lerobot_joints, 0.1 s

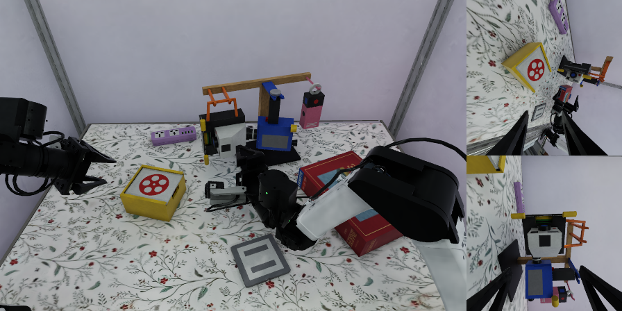R joints 53 127 62 65 30 -90, 399 -3 136, 92 40 1, -1 -1 100, 93. L joints -5 67 55 -37 28 -62, 305 293 198, 53 -52 -67, 50 -45 74, 49. Camera -166 0 647, 76 2 -65, 1 -100 -1
{"right_j1.pos": 53.5, "right_j2.pos": 126.7, "right_j3.pos": 62.0, "right_j4.pos": 65.1, "right_j5.pos": 30.1, "right_j6.pos": -89.6, "right_grip.pos": 99, "left_j1.pos": -4.6, "left_j2.pos": 67.1, "left_j3.pos": 54.8, "left_j4.pos": -37.4, "left_j5.pos": 28.5, "left_j6.pos": -62.4, "left_grip.pos": 53}

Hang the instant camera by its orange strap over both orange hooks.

{"right_j1.pos": 54.5, "right_j2.pos": 123.9, "right_j3.pos": 59.6, "right_j4.pos": 64.8, "right_j5.pos": 32.2, "right_j6.pos": -89.8, "right_grip.pos": 100, "left_j1.pos": -4.6, "left_j2.pos": 67.1, "left_j3.pos": 54.8, "left_j4.pos": -37.4, "left_j5.pos": 28.5, "left_j6.pos": -62.4, "left_grip.pos": 53}
